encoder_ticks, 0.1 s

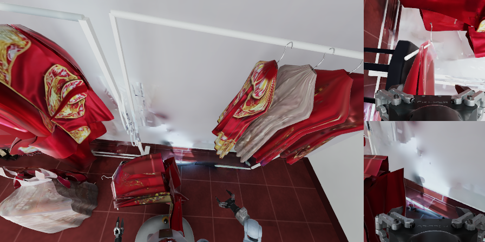R joints -126 51 110 123 50 -35 -52, 303 -437 739, 75 33 -57, 41 -91 1, 104. L joints 135 -64 -37 -114 -123 -4 46, 192 357 532, 99 8 -15, 14 8 99, 104. Camera 208 13 1922, 55 -13 -83, -7 -99 11
612,2628,3295,3451,2619,1647,1456,104,3584,1315,1625,752,650,2005,2566,104

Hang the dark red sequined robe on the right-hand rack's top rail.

612,2628,3295,3451,2619,1647,1456,104,3586,1317,1627,753,645,2007,2564,104
